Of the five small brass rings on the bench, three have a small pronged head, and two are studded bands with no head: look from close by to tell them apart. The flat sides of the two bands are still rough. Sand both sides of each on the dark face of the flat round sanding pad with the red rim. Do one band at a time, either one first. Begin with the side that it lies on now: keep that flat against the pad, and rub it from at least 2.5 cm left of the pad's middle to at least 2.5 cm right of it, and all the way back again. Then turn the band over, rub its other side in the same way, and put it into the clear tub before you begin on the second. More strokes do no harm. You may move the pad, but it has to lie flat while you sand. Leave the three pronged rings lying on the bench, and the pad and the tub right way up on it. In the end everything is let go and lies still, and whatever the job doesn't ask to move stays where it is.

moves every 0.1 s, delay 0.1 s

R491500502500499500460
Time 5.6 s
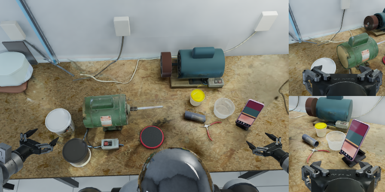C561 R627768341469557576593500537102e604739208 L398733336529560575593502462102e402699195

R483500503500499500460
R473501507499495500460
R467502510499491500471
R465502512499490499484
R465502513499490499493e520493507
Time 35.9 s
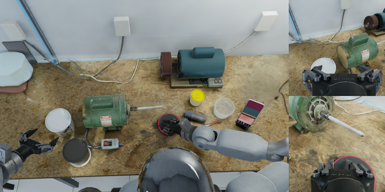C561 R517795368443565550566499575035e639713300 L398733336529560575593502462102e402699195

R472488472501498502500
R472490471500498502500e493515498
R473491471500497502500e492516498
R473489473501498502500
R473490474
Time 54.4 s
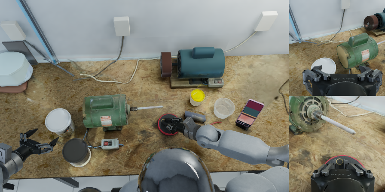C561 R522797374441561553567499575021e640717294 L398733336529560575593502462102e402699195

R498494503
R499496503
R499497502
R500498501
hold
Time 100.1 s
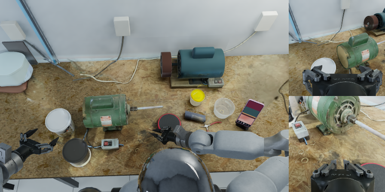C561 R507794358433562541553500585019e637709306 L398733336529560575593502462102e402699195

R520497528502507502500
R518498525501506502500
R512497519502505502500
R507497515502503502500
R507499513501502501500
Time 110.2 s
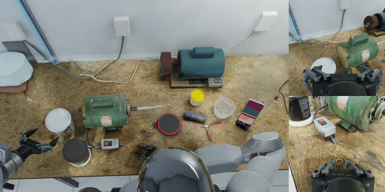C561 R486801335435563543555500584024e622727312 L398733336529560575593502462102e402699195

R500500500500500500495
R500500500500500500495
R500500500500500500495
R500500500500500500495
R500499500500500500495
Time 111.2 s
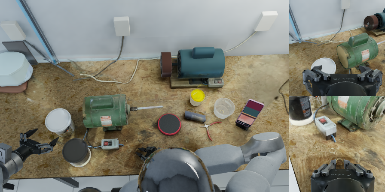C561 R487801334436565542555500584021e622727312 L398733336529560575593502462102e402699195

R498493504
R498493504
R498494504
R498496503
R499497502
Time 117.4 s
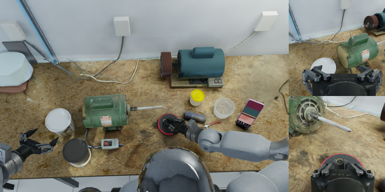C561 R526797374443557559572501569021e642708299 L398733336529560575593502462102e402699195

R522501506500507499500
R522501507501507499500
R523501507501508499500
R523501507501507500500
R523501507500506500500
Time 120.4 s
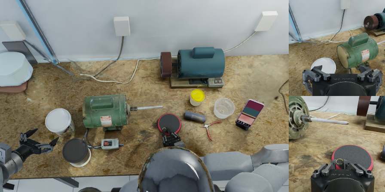C561 R523797362473552581594499533021e630728300 L398733336529560575593502462102e402699195

R495497494
R497492495
R499492498
R501493504
R502495505
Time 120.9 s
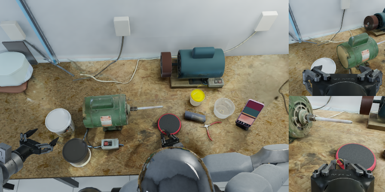C561 R521796359471554579594500534021e630728300 L398733336529560575593502462102e402699195

R502495505
R502495505
R502495505
R501496504
R501497503
R501498502
hold
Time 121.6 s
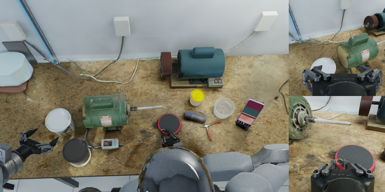C561 R522795360472553580594500534021e630728300 L398733336529560575593502462102e402699195

hold
hold
R500498500
R500496500
R499496507500493500500
R499496514500485500500
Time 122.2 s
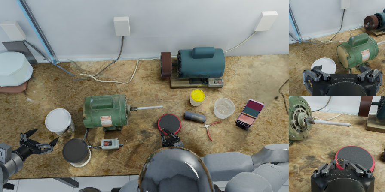C561 R521794360469553579593501536021e631726300 L398733336529560575593502462102e402699195

R504495520501482499500
R505497521500482498500
R505497521500483498500
R505496522501483499500
R505498521501483498500
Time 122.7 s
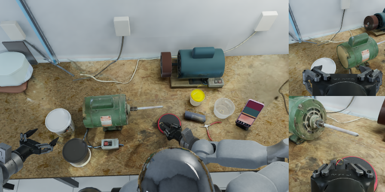C561 R519791368445553564576502565021e640712300 L398733336529560575593502462102e402699195

R507499520501485498500
R506499515500490498500
R506502509515485486500
R502501503529475475500
R500504498532472472500
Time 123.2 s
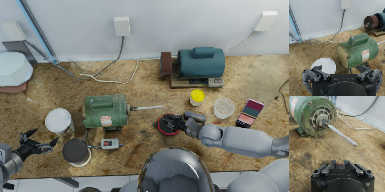C561 R520790375435554554546472584021e641703303 L398733336529560575593502462102e402699195

R500501499533472472500
R500503497532472471500
R499502498532472471500
R498502498533472472500
R499502498533472472500
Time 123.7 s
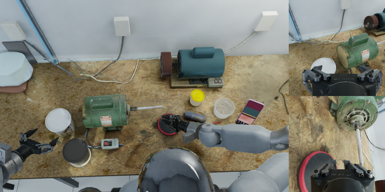C561 R520790375435553554483421558021e639696310 L398733336529560575593502462102e402699195

R500503497532472471500
R500502498532472471500
R500502498533471471500
R501502499533471471500e485480520
R501502499533472471500e484482519
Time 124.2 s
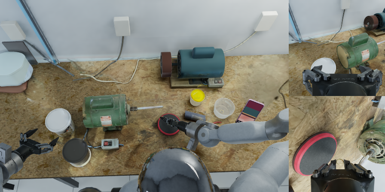C561 R520791374434554553429432482021e632686321 L398733336529560575593502462102e402699195

R501502500533473472500
R500502498533472472500
R501502498532471471500e478482519
R501507499520484486500e495505504
R502509501508497501500
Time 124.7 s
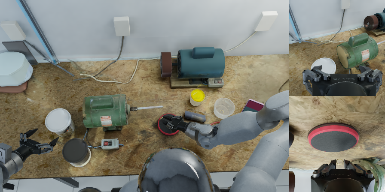C561 R520791374434553553436497423021e622678330 L398733336529560575593502462102e402699195

R504513499503501504500
R503510500503501503500e512526488
R502508500503500503500e516527484
R503508501503501504500
R501507502503501504500
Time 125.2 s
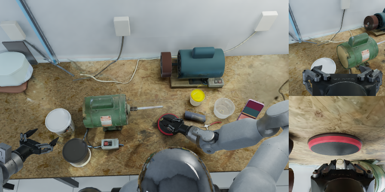C561 R520794374430545556437500422021e626688326 L398733336529560575593502462102e402699195

R501508501502501503500e509522487
R500505500e509517487
R503503501
hold
hold
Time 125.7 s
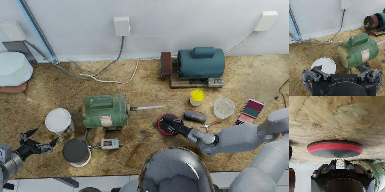C561 R520796374429541558437499423021e629695323 L398733336529560575593502462102e402699195

hold
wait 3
R500500499500500500514
R500500499500500500509
R501501499495500494506e507495493
R501501499490500488500e506483497
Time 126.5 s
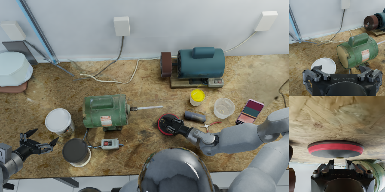C561 R521797374430543557437500423031e629694323 L398733336529560575593502462102e402699195

R500497499488500486500
R500497498488499486500
R499499498494499492500
R498501499
R500506497
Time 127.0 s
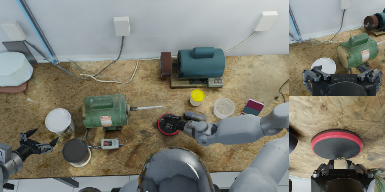C561 R521797374441564548437500423031e629685324 L398733336529560575593502462102e402699195

R500505498
R500504499
R501503499
R501503499
R501503499
R501503499
R501503499
R501503499
R501503499
R501503499
R501503499
R501503499
R501503499
R501503499
R501502499500500500495
R500500499500500500495
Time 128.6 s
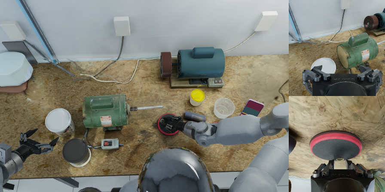C561 R521798374440564549437500422030e629686324 L398733336529560575593502462102e402699195

R501500499499500500495
R501500499499500499495
R501501499500500499495
R500501499500500500495
R500500499500500500495
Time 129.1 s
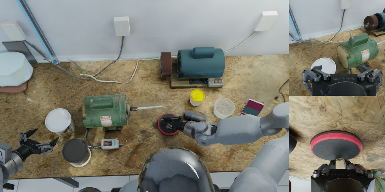C561 R521798374441564548437500422022e629686324 L398733336529560575593502462102e402699195

R500500499500500500495
R500500499500500500495
R504501500501503502495
R507502501502505503508
R511502500502506503500
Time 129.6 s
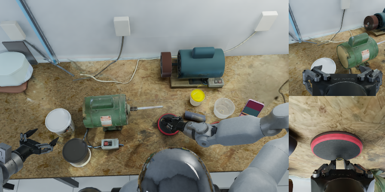C561 R522798374441563551435500424021e629686324 L398733336529560575593502462102e402699195

R515502501502507502500
R516502502502507502500
R516502501501506502500
R517502502501506501500
R517502502501507500500
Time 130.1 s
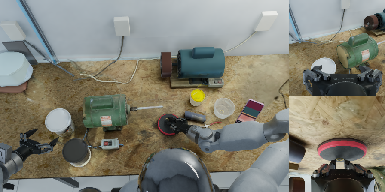C561 R529798375444558560427500432021e633689320 L398733336529560575593502462102e402699195

R516502502500507500500
R517502502500507500500
R518502503500506500500
R518502502500505500500
R518502503500507500500
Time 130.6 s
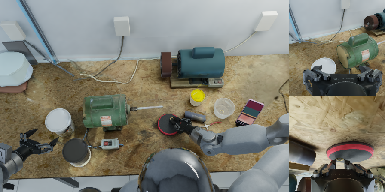C561 R535798376450557565421500439021e635690317 L398733336529560575593502462102e402699195

R516502502500509500500
R511502501500510500500
R508502501500510500500
R501502498500511500500
R498502496500512500500
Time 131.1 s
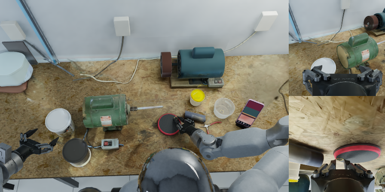C561 R540798378462556574411500454021e634694317 L398733336529560575593502462102e402699195

R492502492499510500500
R488502489499508501500
R484502486500505501500
R482502484e493520501
R482502484e496517497
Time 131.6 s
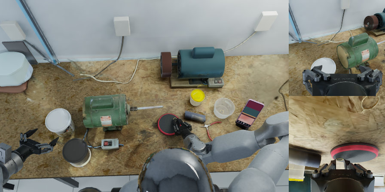C561 R537797374473555579406502467021e628701321 L398733336529560575593502462102e402699195

R486502485
R485502485499500501500
R484502485
R483502485
R484502485500498501500e495515498
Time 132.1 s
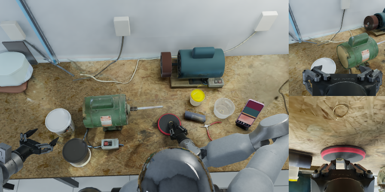C561 R533798370474555580405501468021e626707322 L398733336529560575593502462102e402699195

R484502485e496516496
R486502486
R485502485
R484502485499499502500
R485502485
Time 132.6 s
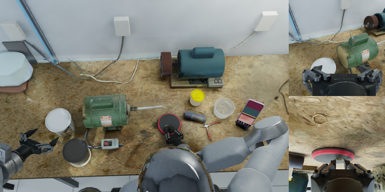C561 R527798365473554580405501468021e623713322 L398733336529560575593502462102e402699195

R485502485e494518495
R487502488500499501500e498516492
R492502492
R496497495
R497491497
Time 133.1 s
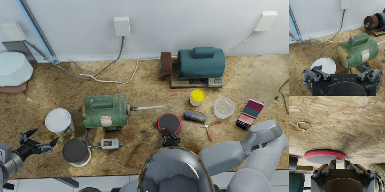C561 R522798361472553580406500467021e621718320 L398733336529560575593502462102e402699195

R498482498
R500475502e511495493
R499482502e509498493
R500492501
R500498501
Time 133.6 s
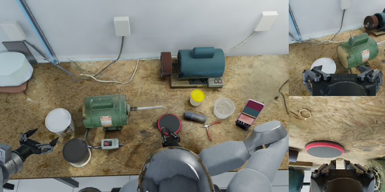C561 R522791360472553580406500467021e623716319 L398733336529560575593502462102e402699195

R500498502
R500498502
R500498502
R500498501
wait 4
R506493502498503499500
R512486505497505499500
R516478511496508499500
R522477513494510499500
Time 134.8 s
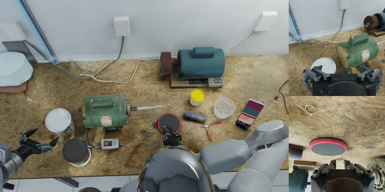C561 R526788361477557579404500472021e625714319 L398733336529560575593502462102e402699195

R522476518495510500500e512487495
R524479520495510499500e511487494
R525483522495510499500
R525484524495510500500
R528488525495511500500
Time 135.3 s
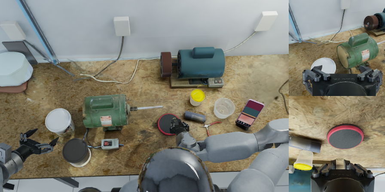C561 R538779369492566574401500490021e630707317 L398733336529560575593502462102e402699195

R529489526495511500500
R530492524495511500500
R531493524495511500500
R532496520494511501500e508479498
R534495519495511501500e508477497
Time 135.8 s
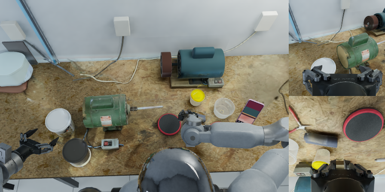C561 R552776379506575566400500509021e634701315 L398733336529560575593502462102e402699195

R537496514495511500500
R537498509494511501500
R537497506494511502500
R537497504495511502500
R537498501495511502500e511482487
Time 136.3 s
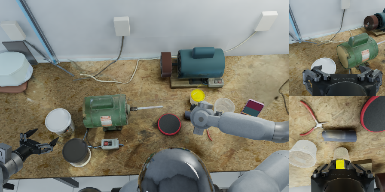C561 R572775384517583554405500530021e640692310 L398733336529560575593502462102e402699195

R537499499495511502500e511481487
R539499499495511502500
R538501497494511502500
R523500500497506501500
R520500501498505501500
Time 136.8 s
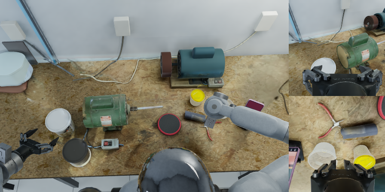C561 R588776382522588543411500545021e644687304 L398733336529560575593502462102e402699195

R521502498497506502500e505490492
R524501500497507502500e505489492
R515501501498505501500
R512502501
R511503501
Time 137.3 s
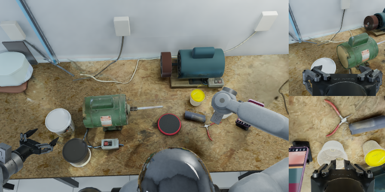C561 R596776382522590537415500552021e646684300 L398733336529560575593502462102e402699195

R512504501499502501500
R510503501
R509503500e501493499
R507502500e500492500
R507501500
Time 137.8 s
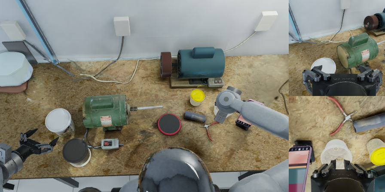C561 R600777382522591536415499553021e647683298 L398733336529560575593502462102e402699195

R507502501499502500500
R507503500
R504502501
hold
hold
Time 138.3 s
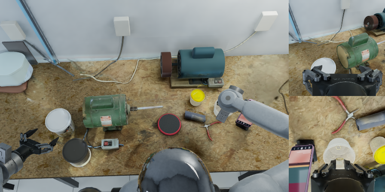C561 R603778383523591535416500555021e647682298 L398733336529560575593502462102e402699195

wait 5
R503510504
R506520508
R509528509
R508528509
R506519506
